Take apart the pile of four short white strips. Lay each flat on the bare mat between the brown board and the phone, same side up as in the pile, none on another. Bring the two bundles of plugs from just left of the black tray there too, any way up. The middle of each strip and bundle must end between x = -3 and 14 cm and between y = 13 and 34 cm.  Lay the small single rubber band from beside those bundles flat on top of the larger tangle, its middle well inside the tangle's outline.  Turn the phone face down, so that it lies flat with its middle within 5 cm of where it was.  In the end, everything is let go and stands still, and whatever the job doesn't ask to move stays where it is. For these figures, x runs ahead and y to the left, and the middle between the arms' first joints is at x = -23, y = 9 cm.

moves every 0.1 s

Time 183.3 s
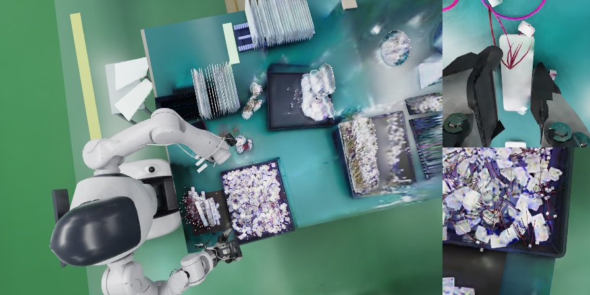C582 R520790180575560526533499406121e428798118 L496841284497600502564504423017e451717300

L500491500
L501484500
L502481500
L502487500
L501494500
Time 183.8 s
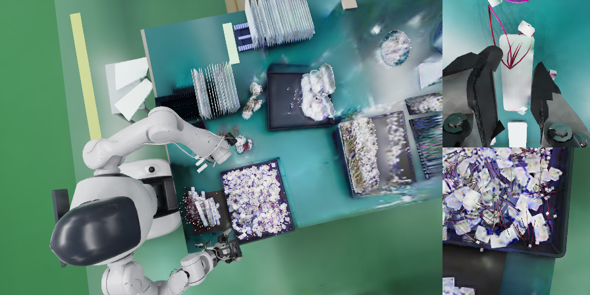C582 R520790180575560526533499406121e428798118 L496836284497600503564504423017e449713301

L500498499
L501498499
L501498499
L501498499
L501498499
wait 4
L494500491
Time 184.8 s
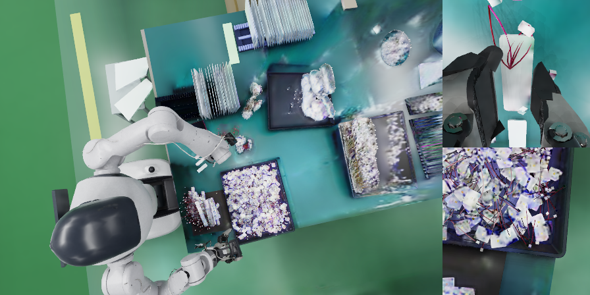C582 R520790180575560526533499406121e428798118 L496836283497600503564504424017e449713300

L487499482
L481499474
L479499471
L482499474
L482499475
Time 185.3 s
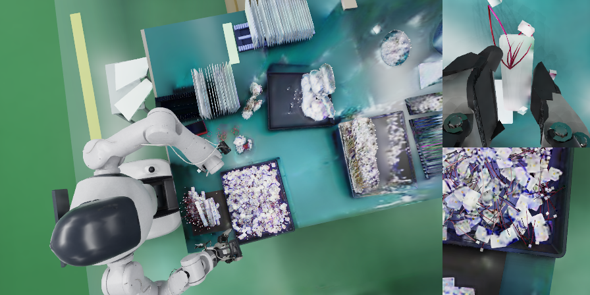C582 R520790180575560526533499406121e428798118 L487835272497600502565504424017e449710298

L480498473
L479499472
L486499481
L489502485
L491505486
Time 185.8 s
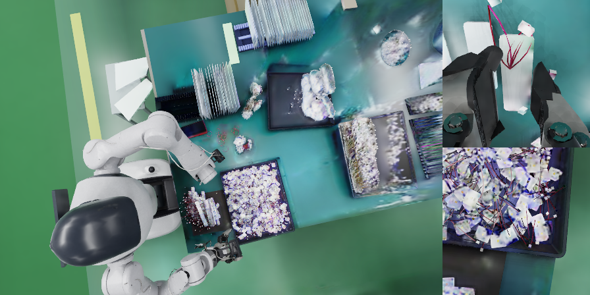C582 R520790180575560526533499406121e428798118 L479835262497600503565504424017e449708295

L490506486
L491506489
L492505491e503500490
L495507494e503502492
L498508500
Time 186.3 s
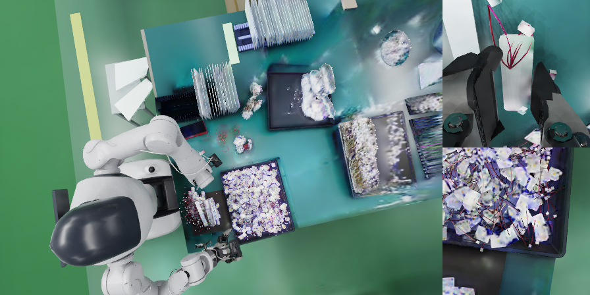C582 R520790180575560526533499406121e428798118 L476837256497600502564504423017e450709291

L499508501
L499508501
L499509501
L500508501
L500505501501500500514
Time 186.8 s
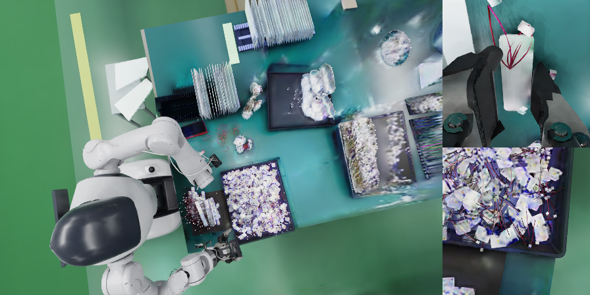C582 R520790180575560526533499406121e428798118 L475840256497600502564504423018e451711291

L500502501501500500513
L499502501500500500509
L500502502
L500501502
hold
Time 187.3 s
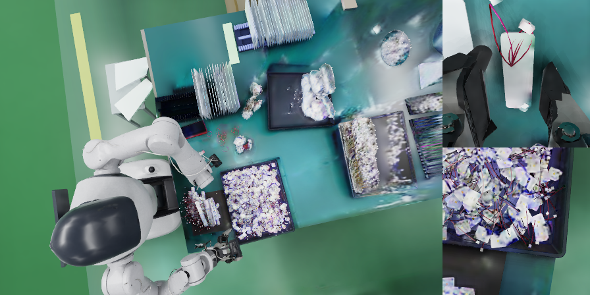C582 R520790180575560526533499406121e428798118 L476841257497600502564504423028e451711291

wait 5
L499490502
L499479503
L497477515500503499507
L494481525500505499507
L493488526500504500505
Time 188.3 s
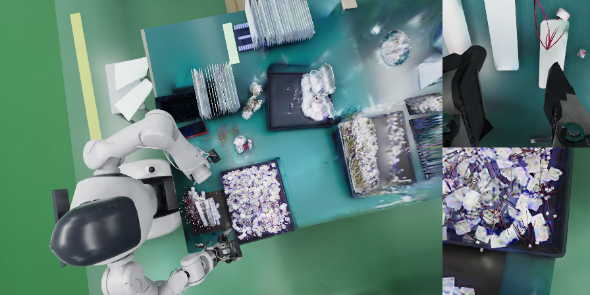C582 R520790180575560526533499406121e428798118 L473833264497600503560504420034e446704296

L494492526500506499518
L492495531500509499518
L490495536500509500511e484494528
L494496524500505500500e488497522
L494497523499506499518
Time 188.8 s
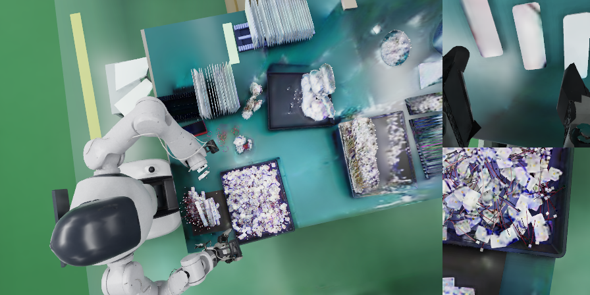C582 R520790180575560526533499406121e428798118 L470831278498600502549503413055e440701307

L492496529499510499517
L489496537500510500511
L494496524500506500500
L494496524500506500518
L493496529499509499517e483496518
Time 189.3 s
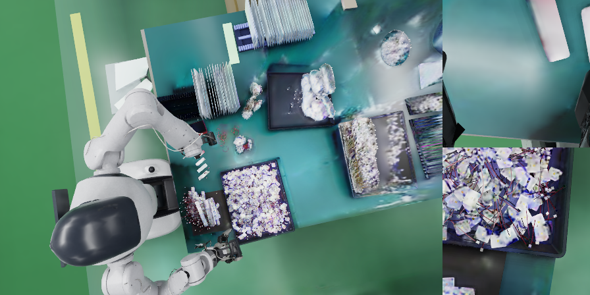C582 R520790180575560526533499406121e428798118 L466830292498600501533502406080e434698313

L490496537500509499511e479496521
L493497523500505499500
L494497523500504500514
L493496526499505500513
L493496530500503499508
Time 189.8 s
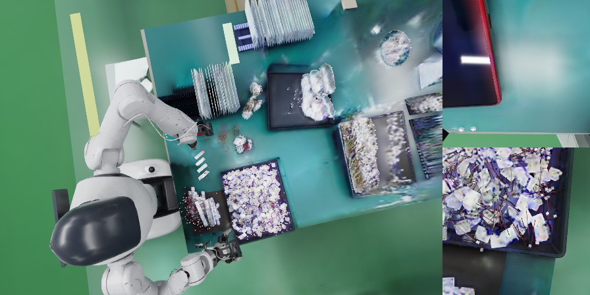C582 R520790180575560526533499406121e428798118 L461829307499600501522501403098e427696320

L495496525500503499500
L498497513
L500498511e493501507
L499498511e491501508
L499498513
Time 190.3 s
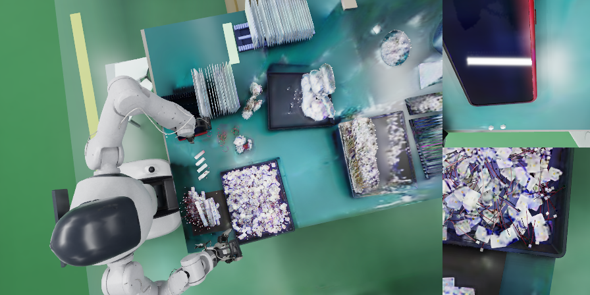C582 R520790180575560526533499406121e428798118 L459828314499600500520501402098e423696323

L500497510
L500497508
L500498507
L500498507
L500498508
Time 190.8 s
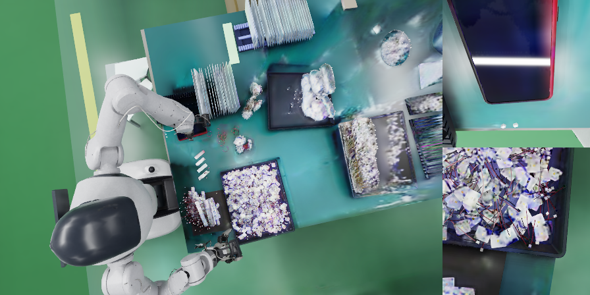C582 R520790180575560526533499406121e428798118 L458828318499600500520501402098e421696324

L501498507
L501498504
L501499502
hold
hold
L503509500
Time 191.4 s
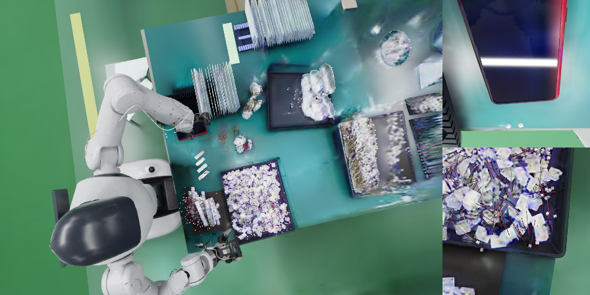C582 R520790180575560526533499406121e428798118 L458828319499600501520501402098e420695324

L504519500500499500500
L500500500
L500500500500500500500
L501502500
hold
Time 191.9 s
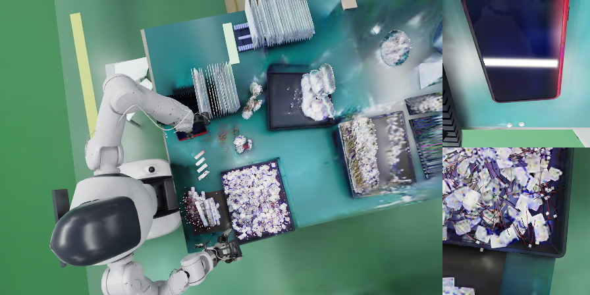C582 R520790180575560526533499406121e428798118 L458827319499600501521501402098e420695324

hold
L502500498500505500500
L502499497500510500500
L503501498500509500500
L504503499500506500500
L504507500500503500500
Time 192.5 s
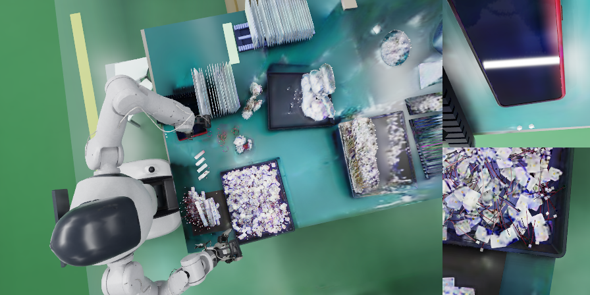C582 R520790180575560526533499406121e428798118 L459828319499600501509501400098e422695323

L504509501
L502512500
L502514499
L501515499
L501515500
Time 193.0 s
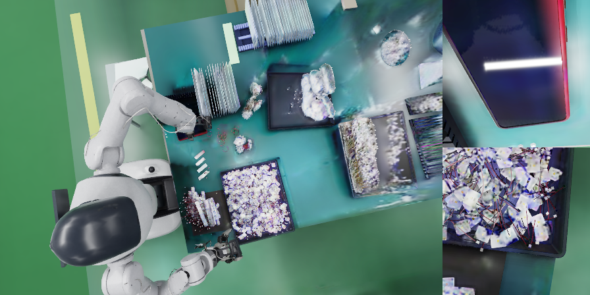C582 R520790180575560526533499406121e428798118 L459835319499600501508501400098e426700324

L501509500e501509506
L501508500e500508506
L502508499
L501508500
L501506500
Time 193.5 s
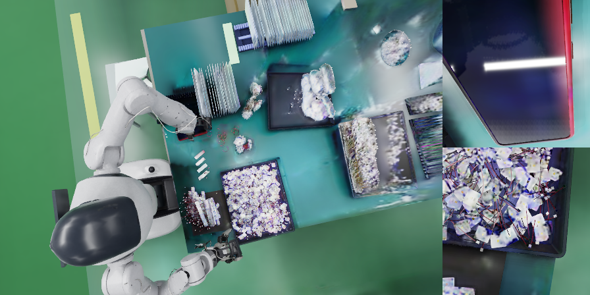C582 R520790180575560526533499406121e428798118 L459839319499600501508501400098e427704326

L502506500
L502506500
L502506500
L501505500
L501503500
